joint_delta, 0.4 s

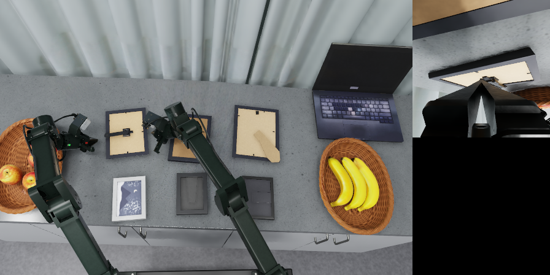R joints 30 160 154 -46 -26 -28, 523 154 55, 24 66 -71, -93 36 2, 0. L joints 27 139 119 -62 41 52, 492 372 52, 38 -55 -74, 54 79 -30, 0. Camera -8 2 1135, 43 -4 -90, -1 -100 4

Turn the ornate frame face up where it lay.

R499484462531511508500 L501504513498519511500
